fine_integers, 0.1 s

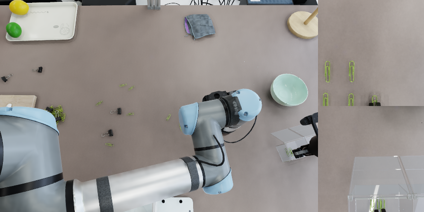R 270 -511 43, 0 0 -100, 25 -97 0, 7. L 348 -220 17, 0 0 -100, 25 -97 0, 7. Camera 181 -11 785, 34 -1 -94, -1 -100 1
26982,-51058,4306,31160,3931,15,710,34824,-22022,1728,-31159,-3975,-24,690

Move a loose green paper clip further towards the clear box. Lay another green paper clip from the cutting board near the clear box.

26982,-51041,4358,31164,3945,20,768,34845,-22025,1685,-31158,-3994,-23,768
